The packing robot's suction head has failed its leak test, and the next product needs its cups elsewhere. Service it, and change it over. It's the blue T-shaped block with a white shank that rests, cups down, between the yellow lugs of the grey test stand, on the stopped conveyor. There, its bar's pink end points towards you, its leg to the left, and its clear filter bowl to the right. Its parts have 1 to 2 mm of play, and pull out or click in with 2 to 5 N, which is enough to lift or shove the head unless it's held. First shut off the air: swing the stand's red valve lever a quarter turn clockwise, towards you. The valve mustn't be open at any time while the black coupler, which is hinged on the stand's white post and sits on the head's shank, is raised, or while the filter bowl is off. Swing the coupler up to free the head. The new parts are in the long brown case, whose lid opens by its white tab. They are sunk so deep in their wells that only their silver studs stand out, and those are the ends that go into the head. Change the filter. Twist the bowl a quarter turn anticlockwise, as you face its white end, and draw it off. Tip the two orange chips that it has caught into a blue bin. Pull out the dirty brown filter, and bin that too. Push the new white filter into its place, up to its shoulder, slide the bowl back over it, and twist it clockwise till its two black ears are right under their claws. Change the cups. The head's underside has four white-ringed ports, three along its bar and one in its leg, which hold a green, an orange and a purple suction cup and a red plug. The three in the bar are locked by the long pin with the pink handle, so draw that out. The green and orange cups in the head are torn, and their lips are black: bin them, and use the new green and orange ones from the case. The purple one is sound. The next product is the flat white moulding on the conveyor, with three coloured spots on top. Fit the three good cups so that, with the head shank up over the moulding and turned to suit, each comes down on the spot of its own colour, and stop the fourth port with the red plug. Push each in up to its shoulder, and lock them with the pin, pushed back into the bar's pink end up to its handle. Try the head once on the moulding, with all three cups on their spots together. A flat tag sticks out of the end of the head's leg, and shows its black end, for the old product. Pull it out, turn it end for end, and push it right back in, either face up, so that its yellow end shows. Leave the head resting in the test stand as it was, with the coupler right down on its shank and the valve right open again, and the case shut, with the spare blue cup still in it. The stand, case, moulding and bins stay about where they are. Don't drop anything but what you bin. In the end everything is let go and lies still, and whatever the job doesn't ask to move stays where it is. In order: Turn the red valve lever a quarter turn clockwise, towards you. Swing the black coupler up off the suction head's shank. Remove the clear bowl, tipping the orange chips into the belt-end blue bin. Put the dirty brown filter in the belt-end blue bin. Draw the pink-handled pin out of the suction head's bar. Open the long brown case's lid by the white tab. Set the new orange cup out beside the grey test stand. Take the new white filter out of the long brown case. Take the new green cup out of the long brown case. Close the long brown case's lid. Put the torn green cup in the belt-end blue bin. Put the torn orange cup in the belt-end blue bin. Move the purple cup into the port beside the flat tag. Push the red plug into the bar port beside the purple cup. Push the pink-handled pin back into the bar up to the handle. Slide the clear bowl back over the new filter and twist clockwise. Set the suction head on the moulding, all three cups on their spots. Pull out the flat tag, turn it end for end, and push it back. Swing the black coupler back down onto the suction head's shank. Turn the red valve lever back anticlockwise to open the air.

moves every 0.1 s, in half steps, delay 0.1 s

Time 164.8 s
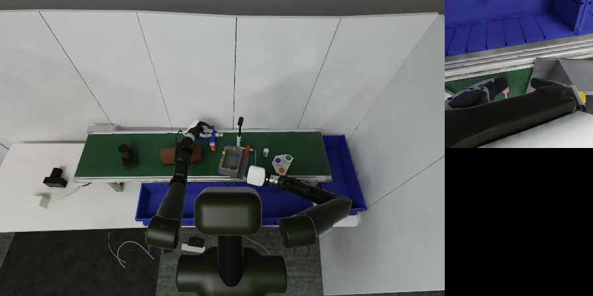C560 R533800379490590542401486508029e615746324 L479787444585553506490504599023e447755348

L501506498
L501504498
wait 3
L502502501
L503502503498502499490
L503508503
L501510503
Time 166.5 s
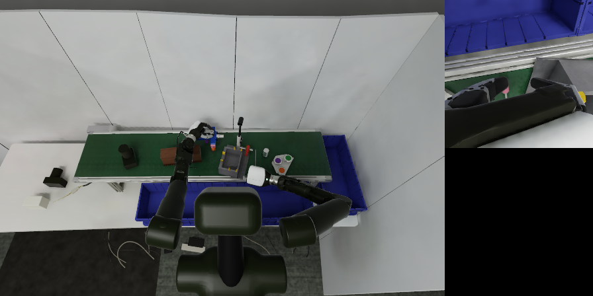C560 R533800379490590542401486508030e615746324 L480792445584553505492504600023e448752351

L496518499
L498514499
L497512497
L496518494
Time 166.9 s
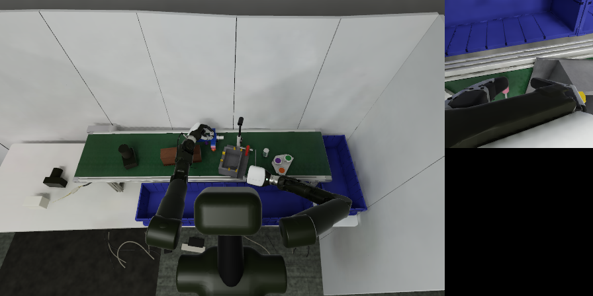C560 R533800379490590542401486508030e615746324 L481795444585553504492505600023e448752351

L496520492
L500500500500500500490
L500500500
L499506497
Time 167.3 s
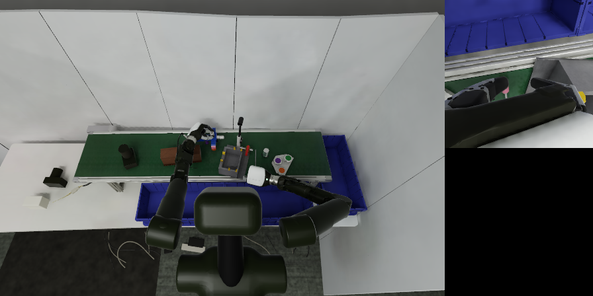C560 R533800379490590542401486508030e615746324 L481794445585553505492503600023e448751352

L496506499
L496506499
L495510496
L496516492
L497518490
L495520490
L496524488
L494526485
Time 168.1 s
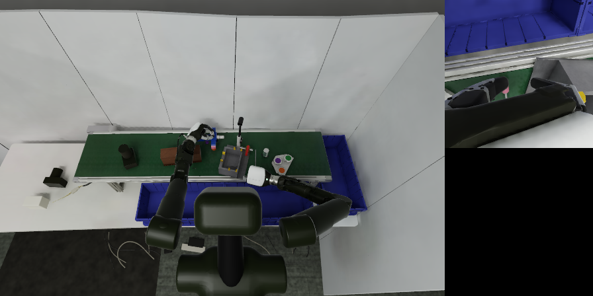C560 R533800379490590542401486508030e615746324 L481794445585552506492501600023e448751352

L493532483
L494536481
L494538481
L494538481493500502490
